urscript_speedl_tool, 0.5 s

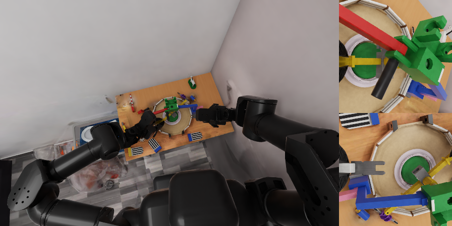R 160 758 231, -32 92 24, 1 -25 97, 12. L -57 821 219, 53 71 47, 68 -1 -74, 10. Camera 908, -1 95 31, 100 1 0

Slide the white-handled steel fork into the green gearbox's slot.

speedl(in_tool([0.000, 0.000, 0.000, 0.00, 0.00, 0.00]), a=5) # right
rq_move(255) # right
speedl(in_tool([0.010, -0.001, -0.008, 0.00, 0.00, 0.00]), a=5) # left
rq_move(255) # left
